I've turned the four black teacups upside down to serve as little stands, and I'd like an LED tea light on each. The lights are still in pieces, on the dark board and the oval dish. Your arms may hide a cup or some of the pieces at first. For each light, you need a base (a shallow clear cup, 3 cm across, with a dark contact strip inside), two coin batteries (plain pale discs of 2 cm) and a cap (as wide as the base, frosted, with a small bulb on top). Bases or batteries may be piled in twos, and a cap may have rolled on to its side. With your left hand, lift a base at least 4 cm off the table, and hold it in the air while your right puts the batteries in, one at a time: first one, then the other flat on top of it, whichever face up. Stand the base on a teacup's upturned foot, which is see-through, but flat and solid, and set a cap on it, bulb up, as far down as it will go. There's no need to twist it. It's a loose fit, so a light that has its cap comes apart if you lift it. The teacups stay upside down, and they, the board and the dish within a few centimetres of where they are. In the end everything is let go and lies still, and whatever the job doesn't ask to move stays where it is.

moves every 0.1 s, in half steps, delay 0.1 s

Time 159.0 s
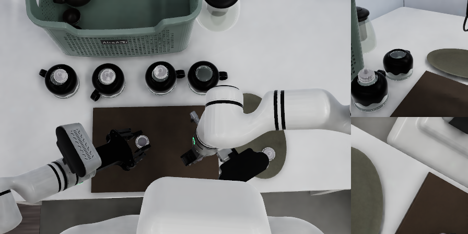C576 R511742290492600495415491447019e568644291 L483737297570557543552500415024e396650241

R443474536491502513500
R463482522495502510500
R463482520495500510500
R452478531491500511500
R439472538491500513500
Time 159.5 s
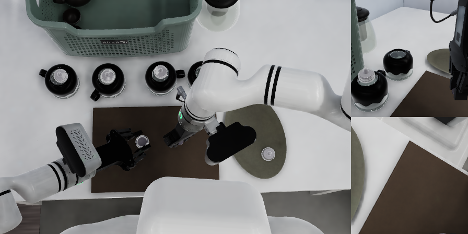C576 R500737298482598489417479449019e564643292 L483737297570557543552500415024e396650241

R461482517493500510500
R470492502496500506500
R468498500
R460502491
R461506481
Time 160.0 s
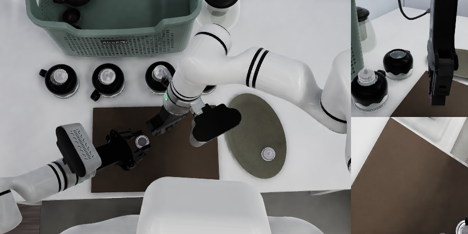C576 R491734302476596485418472450019e557642292 L483737297570557543552500415024e396650241

R469508482
R477506486
R484504493
R486502495
R488502495
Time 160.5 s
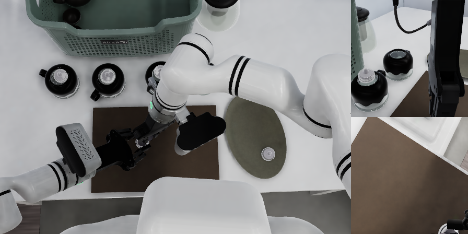C576 R485736299476596485418471450019e552642291 L483737297570557543552500415024e396650241

R486502493
R486502493e492488503
R486502493e492486505
R486498497
R492498499
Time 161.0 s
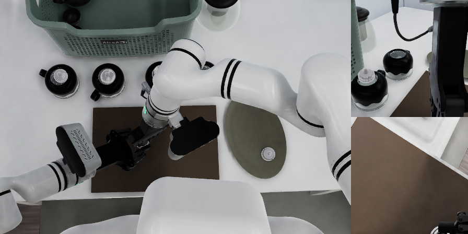C576 R482737297476596485419471450019e549641291 L483737297570557543552500415024e396650241

R494500498
hold
hold
hold
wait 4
R500500500500500502514
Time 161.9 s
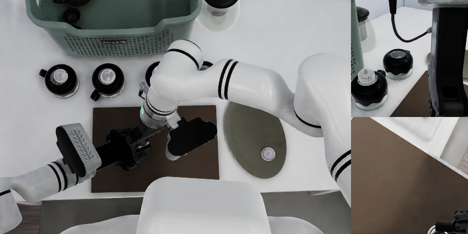C576 R481736297476596485418471450019e548641291 L483737297570557543552500415024e396650241

R500500500500500502509
R502500500500500500506
hold
hold
hold
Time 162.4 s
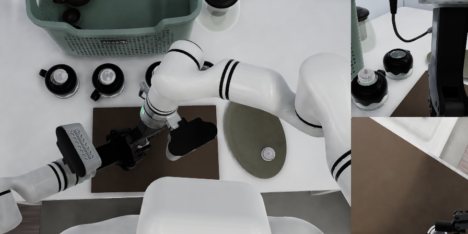C576 R481736296475596485419471450028e549641291 L483737297570557543552500415024e396650241

R519480511
R537460522
R542464525
R535476512
R532498478
R535514452
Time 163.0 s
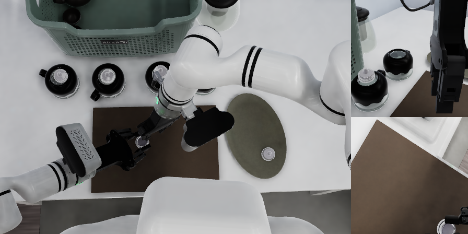C576 R488730299475596485419471449028e556637294 L483737297570557543552500415024e396650241

R536522440
R524514464
R520514463 L513500515
R525518452 L524498528500496500500
R532524438 L532496534
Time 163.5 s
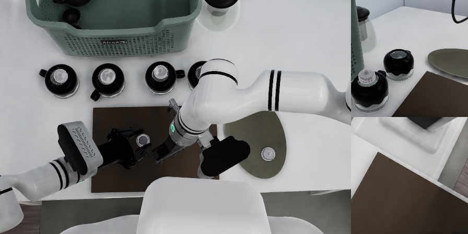C576 R496734286475596485418471450028e566641293 L484737299570558543552500415024e397650242

R521516461 L523498520
R507506484 L530496532500496500500
L539498549498492502500
L541494541
L544494539500496498500
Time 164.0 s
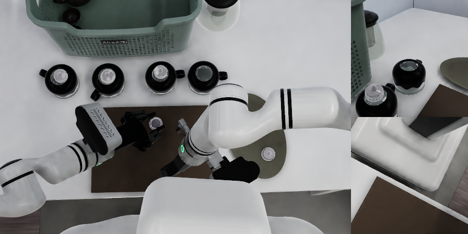C576 R499737279475596485419471450028e570643291 L492736308567558546556500417024e402655246

L543500549500492500500
L542496539
L542496539500496498500
L543498549500494500500
L540496539
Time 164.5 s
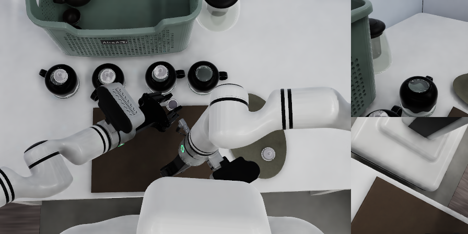C576 R499737279475596485419471450028e571643291 L501736320565558550560501420024e410661251

L542496537500494500500
L541498547500492500500e549524517
L544494537
L534498532498496498500
L530502530
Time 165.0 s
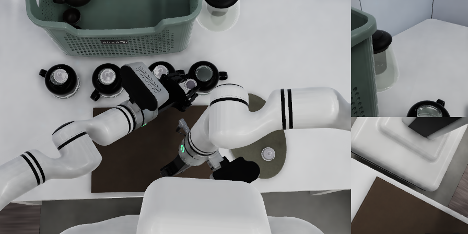C576 R499737279475596485419471450028e571643291 L510735330563557553564501423024e419665256

L528502524500496500500
L519500515e524510502
L515506509
L511512511
L512508507
